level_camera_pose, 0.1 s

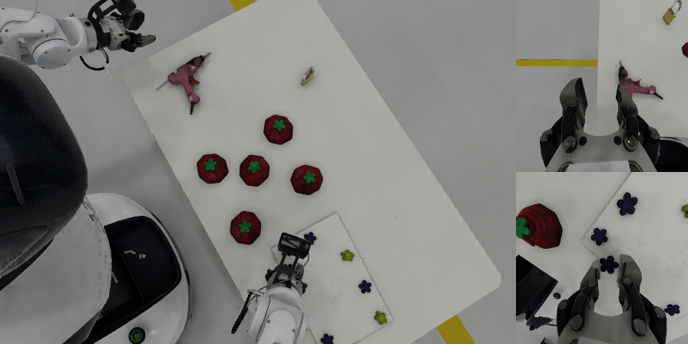R 74 1058 -30, 14 91 38, 94 -1 -34, 29. L -274 954 549, 69 58 44, 53 0 -85, 55. Camera 1107, 0 98 20, 100 0 0
R518765243514591538594499466029 L432739387569558544553500415055

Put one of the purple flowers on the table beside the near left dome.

R514761250514591540595500468018 L432739387569558544553500416056
